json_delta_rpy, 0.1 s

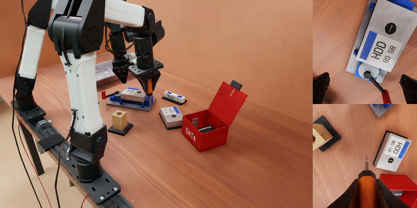R 307 -148 166, 15 3 -99, 97 -20 14, 24. L 375 79 126, 13 -6 -99, -67 -74 -4, 90. Camera -183 -695 521, 60 62 -50, 72 -70 0

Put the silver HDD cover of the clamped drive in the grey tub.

{"right": {"position": {"x": 0.0, "y": 0.6, "z": -0.6}, "rotation": {"roll": -0.2, "pitch": 0.0, "yaw": 0.1}, "grip": 0.00}, "left": {"position": {"x": 1.3, "y": -5.0, "z": 0.3}, "rotation": {"roll": 0.4, "pitch": 0.4, "yaw": -2.1}, "grip": 1.00}}
